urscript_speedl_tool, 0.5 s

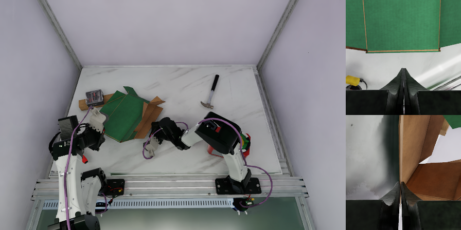R -101 930 497, -74 51 43, -46 -86 23, 3. L -303 809 361, 31 72 62, 88 3 -48, 0. Camera 960, 0 86 51, 100 0 0

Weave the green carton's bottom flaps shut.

speedl(in_tool([-0.001, 0.001, 0.000, 0.00, -0.01, 0.00]), a=5) # right
rq_move(255) # right
speedl(in_tool([-0.031, 0.003, 0.027, 0.00, 0.01, 0.00]), a=5) # left
rq_move(255) # left
